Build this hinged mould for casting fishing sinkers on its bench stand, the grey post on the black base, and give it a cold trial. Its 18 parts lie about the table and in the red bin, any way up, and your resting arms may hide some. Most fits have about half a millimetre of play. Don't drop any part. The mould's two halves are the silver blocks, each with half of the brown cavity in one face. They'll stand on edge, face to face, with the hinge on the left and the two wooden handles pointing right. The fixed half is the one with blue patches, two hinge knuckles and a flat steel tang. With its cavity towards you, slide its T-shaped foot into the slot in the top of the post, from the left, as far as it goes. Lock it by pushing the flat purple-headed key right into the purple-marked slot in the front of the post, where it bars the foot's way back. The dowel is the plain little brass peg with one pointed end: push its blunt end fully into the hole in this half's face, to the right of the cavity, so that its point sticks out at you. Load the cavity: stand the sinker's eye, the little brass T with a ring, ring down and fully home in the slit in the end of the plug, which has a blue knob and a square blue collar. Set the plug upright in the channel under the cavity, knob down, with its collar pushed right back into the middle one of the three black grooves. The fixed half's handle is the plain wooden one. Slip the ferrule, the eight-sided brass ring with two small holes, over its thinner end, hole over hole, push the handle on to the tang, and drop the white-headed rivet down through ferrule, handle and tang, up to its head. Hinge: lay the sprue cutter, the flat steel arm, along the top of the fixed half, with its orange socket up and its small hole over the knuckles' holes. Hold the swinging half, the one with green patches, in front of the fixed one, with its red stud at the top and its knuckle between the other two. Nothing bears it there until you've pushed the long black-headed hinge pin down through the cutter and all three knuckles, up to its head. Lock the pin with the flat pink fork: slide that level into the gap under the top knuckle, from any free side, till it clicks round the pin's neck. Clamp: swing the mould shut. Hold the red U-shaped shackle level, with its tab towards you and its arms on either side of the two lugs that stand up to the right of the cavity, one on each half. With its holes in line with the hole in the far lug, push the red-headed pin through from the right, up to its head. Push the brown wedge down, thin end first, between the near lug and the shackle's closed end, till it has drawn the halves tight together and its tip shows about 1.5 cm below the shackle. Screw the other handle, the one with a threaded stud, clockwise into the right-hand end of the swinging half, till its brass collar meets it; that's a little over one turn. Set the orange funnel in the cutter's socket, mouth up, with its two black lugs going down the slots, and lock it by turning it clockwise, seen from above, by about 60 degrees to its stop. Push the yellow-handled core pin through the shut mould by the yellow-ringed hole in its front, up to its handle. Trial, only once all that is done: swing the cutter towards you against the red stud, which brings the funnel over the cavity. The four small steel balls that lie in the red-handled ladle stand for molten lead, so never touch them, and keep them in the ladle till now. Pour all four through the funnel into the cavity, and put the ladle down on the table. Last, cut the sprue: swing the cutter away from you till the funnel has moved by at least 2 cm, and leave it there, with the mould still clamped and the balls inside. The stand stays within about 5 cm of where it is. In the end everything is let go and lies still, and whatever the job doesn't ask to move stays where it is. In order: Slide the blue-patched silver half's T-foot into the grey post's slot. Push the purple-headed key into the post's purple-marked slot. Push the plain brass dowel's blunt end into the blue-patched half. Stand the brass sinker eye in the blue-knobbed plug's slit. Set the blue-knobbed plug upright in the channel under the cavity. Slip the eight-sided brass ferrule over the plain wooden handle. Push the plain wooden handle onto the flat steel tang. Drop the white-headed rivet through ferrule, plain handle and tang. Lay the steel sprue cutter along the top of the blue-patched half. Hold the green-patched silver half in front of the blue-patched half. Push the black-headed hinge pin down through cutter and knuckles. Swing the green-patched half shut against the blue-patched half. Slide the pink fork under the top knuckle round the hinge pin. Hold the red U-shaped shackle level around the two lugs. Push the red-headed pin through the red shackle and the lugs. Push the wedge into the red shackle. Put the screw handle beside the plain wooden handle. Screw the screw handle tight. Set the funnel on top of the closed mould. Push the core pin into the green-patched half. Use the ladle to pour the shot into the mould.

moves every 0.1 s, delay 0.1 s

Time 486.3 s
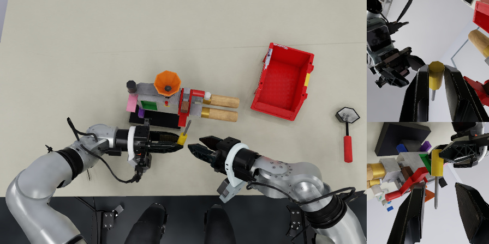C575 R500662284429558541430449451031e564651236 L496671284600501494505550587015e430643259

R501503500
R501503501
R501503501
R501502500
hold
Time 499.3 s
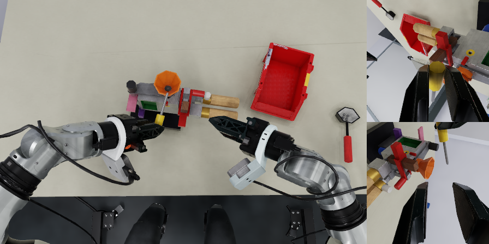C575 R508646291418537543464407510026e566647232 L484658290571565527430559541015e424620244

R510501501485507515500 L486528492479490496490
R510501502485508515500 L493534493480490497490
R511501503485508515500 L499538495481490497490
R511502502485508515500 L510533500488493497490
R511501502485508515500e503493489 L518527503494497498490
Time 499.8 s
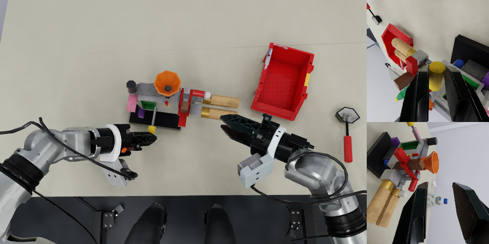C575 R513648291416528546488407535026e567647227 L480671287569570518428568513015e423623246

R512501503485509514500e503492490 L515514503498498498490
R511502503485508515500 L507505502e500507504
R511505503484508515500 Le497506499
R511502503485508515500
R512502503485508514500 L501498500
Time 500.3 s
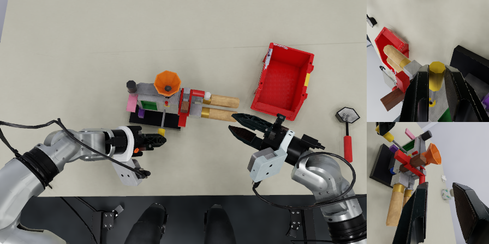C575 R518650292416520551513417555026e568646223 L485677288569570516428569510015e425625250

R512503503485508515500
R512503502485508515500
R512504503485509515500
R512503502485508514500
R511503502485508514500
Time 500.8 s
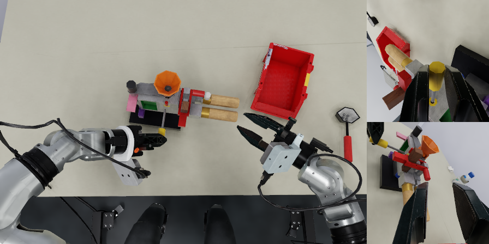C575 R523653293419514557538438569026e569646220 L485676288570570516428569510015e425625250

R511504501485508514500
R510505501485507514500
R509506500485507514500
R509507500484507514500
R509509498484506513500
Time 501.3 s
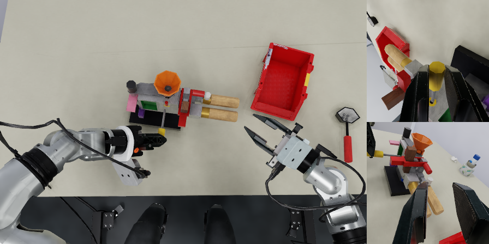C575 R527656294423510563557465574026e569645218 L485677288570570516429569509015e425626250

R507507498487505511500
R505506497489504509500
R504505497490503508500
R503505497490503507500
R503506496490503507500
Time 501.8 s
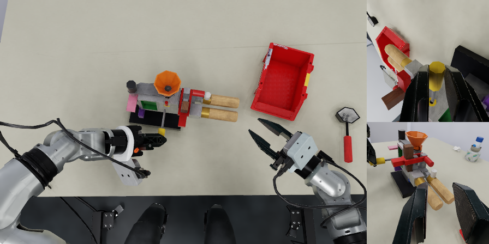C575 R530659293426510567566487574026e569644216 L485677288570570516429569509015e425626250

R502505496492502506500
R501502498496501503500
hold
hold
hold
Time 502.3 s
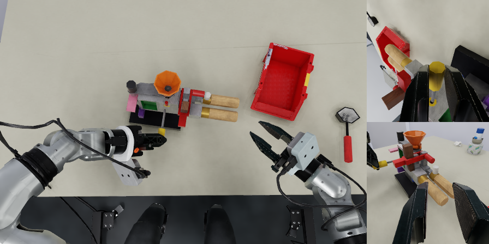C575 R531661292427510568568499573026e569644215 L485677288570570516429569509015e425626250

hold
hold
hold
hold
L501500502500501500490
